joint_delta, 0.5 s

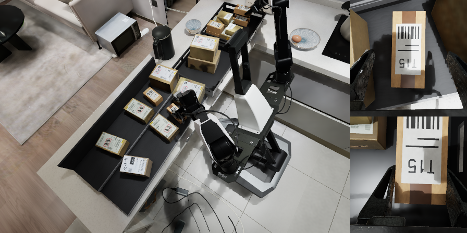R joints -59 109 -85 19 55 -37, 370 -618 102, 67 5 -74, 7 -100 -1, 50. L joints -29 66 -34 -7 26 0, 312 263 103, 68 -4 -73, -18 -98 -11, 82. Camera -2 564 929, 33 -28 -90, -79 -60 -11

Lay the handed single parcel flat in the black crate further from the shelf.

R517510542439478518457 L519531538430483502501
